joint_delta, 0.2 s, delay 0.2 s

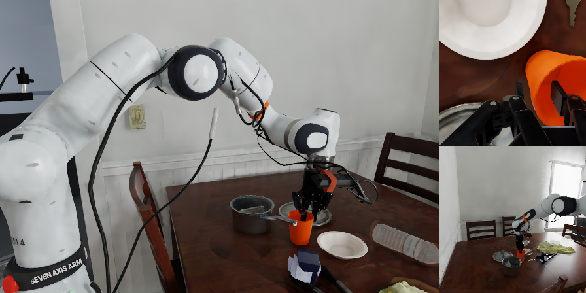R joints -22 50 5 -80 1 124 -78, 666 -221 73, -11 6 -99, -85 51 12, 36. Camera -125 -592 527, 70 67 -24, 69 -73 -3

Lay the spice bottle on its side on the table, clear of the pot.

R502469501490499485498499
